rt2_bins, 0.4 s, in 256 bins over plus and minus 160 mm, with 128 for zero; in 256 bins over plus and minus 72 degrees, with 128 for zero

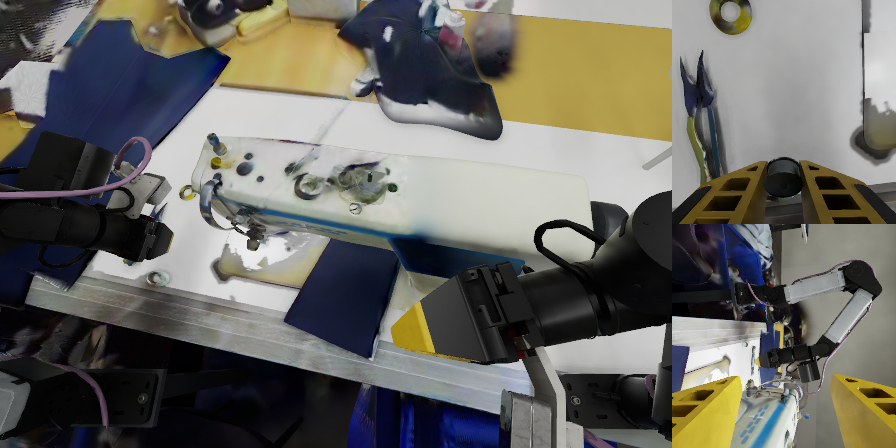R 73 -48 269, -19 95 -23, 1 24 97, 60. L 245 330 68, 24 -11 -96, -30 -95 4, 20. Camera 56 4 563, 39 4 -92, 0 -100 -4

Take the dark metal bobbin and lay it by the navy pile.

0 128 128 127 128 128 128 92 134 125 97 129 143 129 218
